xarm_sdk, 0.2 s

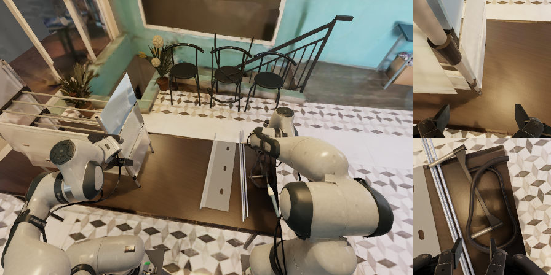R 533 -335 221, 12 -2 -99, -33 -94 -2, 42. L 345 360 375, 45 1 -89, -2 -100 -2, 89. Camera -97 -42 1116, 63 3 -78, 4 -100 0
right.set_servo_cartesian([533.4, -334.6, 221.4, -178.9, -6.8, -19.7])
right.set_gripper_position(404)
left.set_servo_cartesian([344.6, 359.5, 375.3, -178.6, -26.9, -1.6])
left.set_gripper_position(850)

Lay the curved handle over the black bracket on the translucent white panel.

right.set_servo_cartesian([558.4, -327.7, 191.6, -179.3, -3.1, -23.2])
right.set_gripper_position(401)
